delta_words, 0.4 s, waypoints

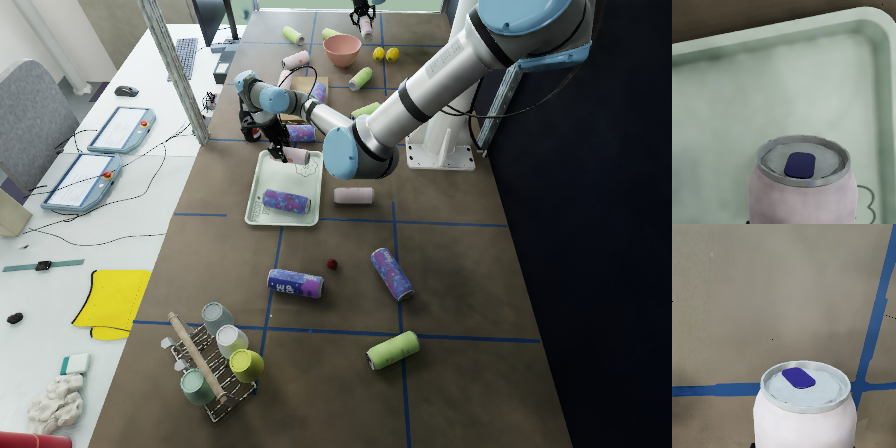R 155 923 1904, 27 92 -29, 96 -26 8, 58. L -190 920 950, 30 95 -6, 21 0 98, 58. Camera 1009, 0 82 57, 100 1 0

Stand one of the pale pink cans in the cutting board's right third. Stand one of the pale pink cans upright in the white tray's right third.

R left 63 up 99 near 89 tipaway 15 ccw 13 tipleft 6 close 40 L left 30 up 25 away 18 tipaway 4 ccw 5 tipleft 22 close 41
